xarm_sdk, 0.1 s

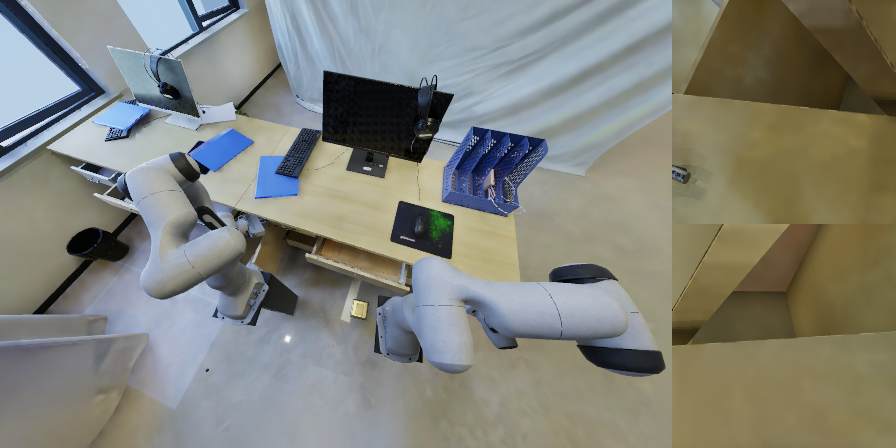R 224 -699 -144, 90 21 -37, -15 97 20, 0. L 385 429 -143, 63 -74 -25, 66 67 -33, 0. Camera -90 -80 867, 46 9 -88, 19 -98 0
right.set_servo_cartesian([224.2, -699.1, -143.8, 152.1, 65.2, 162.9])
right.set_gripper_position(0)
left.set_servo_cartesian([385.0, 429.5, -143.5, -127.5, 65.8, -174.6])
left.set_gripper_position(0)

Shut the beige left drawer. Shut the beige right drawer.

right.set_servo_cartesian([267.4, -710.4, -144.4, 135.1, 72.1, 140.6])
left.set_servo_cartesian([426.2, 429.1, -145.0, -112.8, 68.2, -154.0])
